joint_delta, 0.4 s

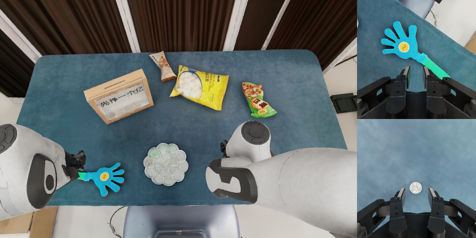R joints 7 11 0 -156 1 166 19, 395 -202 39, -1 0 -100, -85 -53 1, 40. L joints 17 -20 -5 -163 -3 144 118, 350 329 167, 1 0 -100, -52 85 0, 22. Camera 210 -23 892, 39 2 -92, -1 -100 -2

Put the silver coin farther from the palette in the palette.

R497547503511503538497501 L499500501500500500500499
